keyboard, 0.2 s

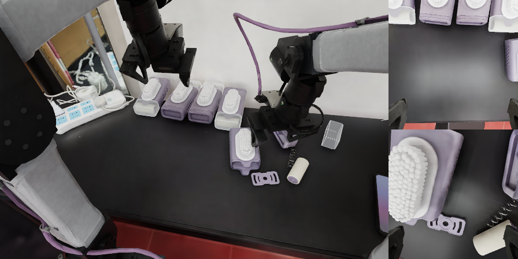R 148 474 367, -18 98 5, 96 16 23, 89. L -88 330 432, 7 98 20, 98 -2 -22, 90. Camera 562, -6 75 65, 100 8 0

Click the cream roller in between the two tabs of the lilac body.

R> d8 f3 s5 i2 q4 j2 L> d17 f14 w1 k1 j1
